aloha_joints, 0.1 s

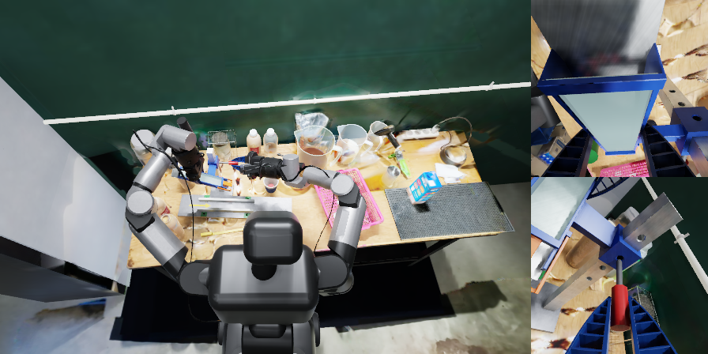R joints -100 -46 99 -82 140 12 101, 531 132 275, 35 88 -31, 72 -4 70, 18. L joints -110 72 -87 -70 118 95 -21, 440 267 303, -1 -10 -99, 100 -5 0, 48. Camera -181 -18 1344, 51 1 -86, -1 -100 -2
[-1.924, 1.251, -1.521, -1.217, 2.051, 1.657, -0.366, 0.46, -1.748, -0.797, 1.726, -1.423, 2.447, 0.204, 1.759, 0.17]

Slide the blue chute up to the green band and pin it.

[-1.924, 1.251, -1.521, -1.217, 2.051, 1.657, -0.366, 0.29, -1.751, -0.788, 1.723, -1.418, 2.444, 0.199, 1.761, 0.00]
